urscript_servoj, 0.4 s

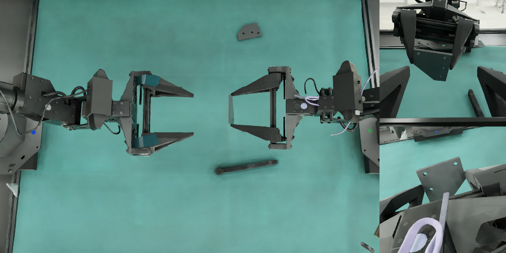R joints -3 -9 61 -3 -38 -7, 17 -70 178, 4 97 -23, 99 0 17, 53. L joints -1 -2 54 -1 -52 0, 0 27 214, 0 -100 -2, -100 0 0, 65. Camera -142 7 805, 20 2 -98, 1 -100 -2
servoj([-0.0502, -0.1618, 1.0585, -0.0566, -0.6717, -0.1175]) # right
rq_move(47) # right
servoj([-0.0100, -0.0343, 0.9404, -0.0116, -0.9001, 0.0018]) # left
rq_move(0) # left

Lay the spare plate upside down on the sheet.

servoj([-0.0357, -0.0823, 1.0409, -0.0665, -0.8676, -0.0226]) # right
rq_move(206) # right
servoj([-0.0060, -0.0097, 0.9022, -0.0056, -0.9036, 0.0050]) # left
